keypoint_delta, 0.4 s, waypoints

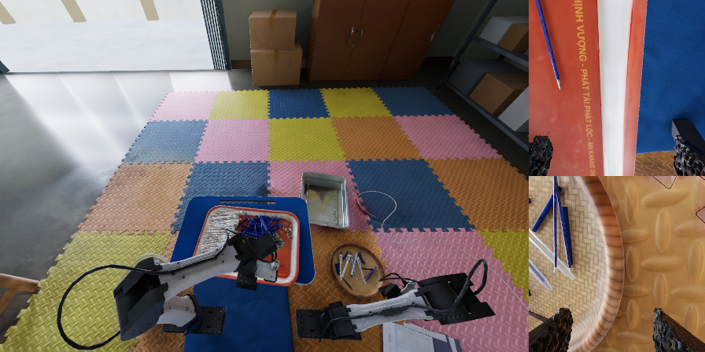R 509 1024 158, -10 91 39, 57 37 -73, 52. L -65 797 192, 3 100 1, -13 2 -99, 76. Camera 862, -2 77 64, 100 2 0

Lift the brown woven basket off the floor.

R498503500496494503488497512 L500503498493497498491503489
